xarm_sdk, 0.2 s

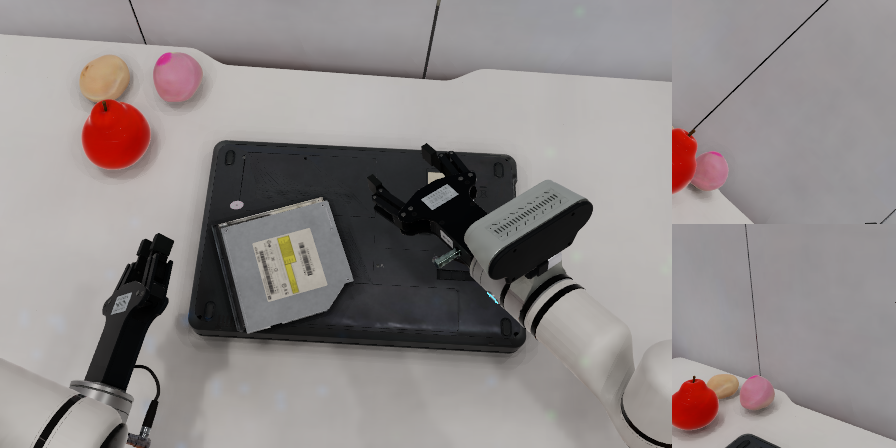R 451 -31 161, 75 56 -34, 60 -80 -1, 62. L 344 208 170, 99 -14 -4, -7 -66 75, 22. Camera 109 16 782, 41 3 -91, 7 -100 0
right.set_servo_cartesian([451.3, -31.3, 161.1, -178.9, -70.2, 35.7])
right.set_gripper_position(850)
left.set_servo_cartesian([344.2, 208.2, 169.8, 93.0, -41.5, 79.7])
left.set_gripper_position(307)

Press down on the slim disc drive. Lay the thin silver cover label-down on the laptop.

right.set_servo_cartesian([450.0, -5.1, 148.3, -181.1, -65.4, 40.8])
left.set_servo_cartesian([325.0, 196.4, 152.7, 96.9, -35.8, 76.3])
left.set_gripper_position(305)
